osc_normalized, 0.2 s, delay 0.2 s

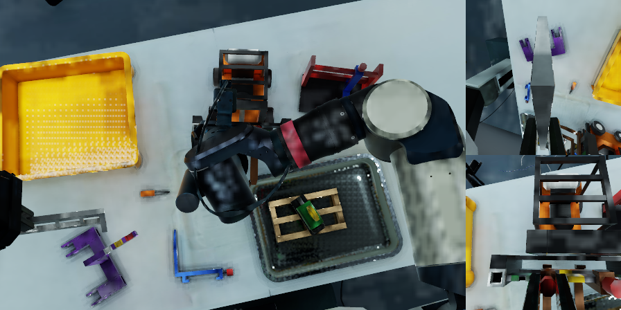R 390 -2 209, 54 -13 -83, -23 -97 0, 16. L 267 365 325, -28 -18 -94, 96 4 -29, 10. Camera 172 24 992, 20 -4 -98, -19 -98 0

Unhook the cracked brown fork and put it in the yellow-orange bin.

[0.002, 0.000, 0.000, 0.004, 0.001, -0.001, 1.00, 0.000, 0.000, 0.000, 0.000, 0.000, 0.000, 1.00]
